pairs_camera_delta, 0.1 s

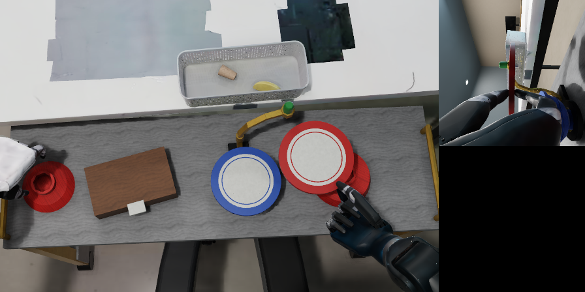R 214 68 992, -51 -84 20, -1 23 97, 7, tips -3 99 166, -3 134 175, -13 98 123, -34 102 116, -48 104 110. L -360 57 1036, -3 34 94, 46 -83 31, 67, tips 1 106 135, 1 197 134, 10 127 91, 27 127 89, 49 130 87. Camera 1004, 0 -28 -96

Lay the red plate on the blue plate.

R: position x=-44 y=+27 z=+6 rotation rx=-0.7 ry=-1.8 rz=-7.8 grip=-7 index index_x=+0 index_y=+0 index_z=+0 | L: position x=+0 y=+0 z=+0 grip=+3 thumb thumb_x=+0 thumb_y=+1 thumb_z=+0 index index_x=+0 index_y=+0 index_z=+0
